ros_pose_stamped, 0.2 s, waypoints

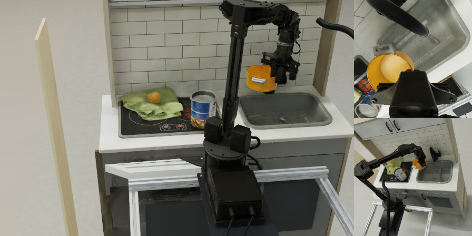R 241 -181 176, 5 7 -100, -64 -77 -9, 4. Camera -827 203 719, 85 -10 -52, -11 -99 0
pose: {position: {x: 0.2414, y: -0.1811, z: 0.1757}, orientation: {x: -0.940, y: 0.338, z: -0.014, w: 0.042}}
gripper: {position: 0.0041}

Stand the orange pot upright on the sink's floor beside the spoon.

pose: {position: {x: 0.2438, y: -0.1962, z: 0.1195}, orientation: {x: -0.943, y: 0.330, z: -0.017, w: 0.048}}
gripper: {position: 0.0000}
